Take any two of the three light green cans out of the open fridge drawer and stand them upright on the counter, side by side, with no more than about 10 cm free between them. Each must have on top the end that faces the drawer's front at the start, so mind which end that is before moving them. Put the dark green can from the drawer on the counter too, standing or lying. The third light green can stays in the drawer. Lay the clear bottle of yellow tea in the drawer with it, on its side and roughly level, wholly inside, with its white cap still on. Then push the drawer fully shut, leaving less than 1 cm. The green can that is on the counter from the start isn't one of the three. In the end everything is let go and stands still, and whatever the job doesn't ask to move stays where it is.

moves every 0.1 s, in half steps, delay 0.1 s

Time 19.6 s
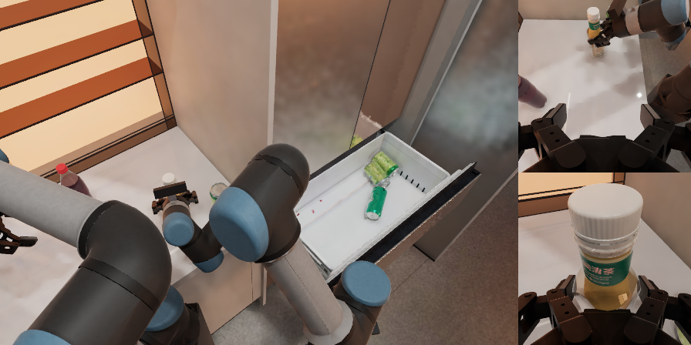C551 R427732414476557578595500530070 L363677351549578538561500421085

R512412486498502501490
R548418456489510503490
R581440431480516507490
R615474411471524507490
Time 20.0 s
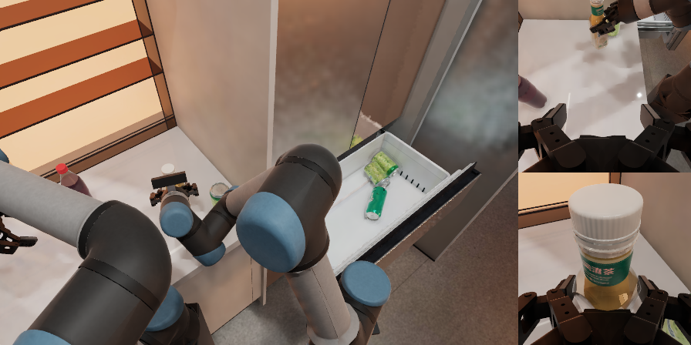C551 R432719410478561576596502527069 L363677351549578538561500421085

R621492410469526509490
R628514414468530506490
R629520419468532506490
R632526425468536503490
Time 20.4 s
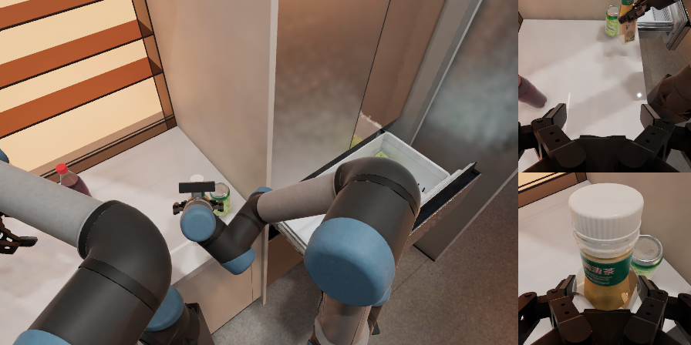C551 R453718394487574566599510509069 L363677351549578538561500421085

R635528428469538501490
R640530440469540499490
R643532447470540497490
R648532460471542493490
